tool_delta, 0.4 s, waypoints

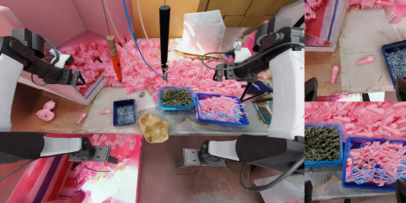R 325 337 355, 4 87 49, 100 -1 -5, 98. L -388 361 368, 2 90 44, 100 2 -9, 94. Camera 663, -1 82 57, 100 2 0

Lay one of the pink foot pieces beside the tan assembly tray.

L470511562483494548484
